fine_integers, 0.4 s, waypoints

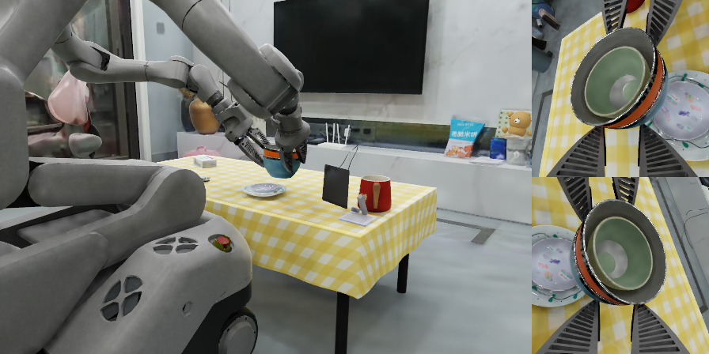R 571 -135 100, 59 29 -76, 81 -26 53, 43. L 592 -3 101, 45 -47 -76, -85 3 -53, 44. Camera -444 -872 338, 75 63 -22, 65 -76 0
57128,-13506,10030,21459,17934,10130,4289,59221,-313,10060,-18727,22170,-10717,4400

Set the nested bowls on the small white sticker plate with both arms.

51407,-9830,8030,21502,18194,10320,4542,53704,1573,8060,-18695,22383,-10820,4528
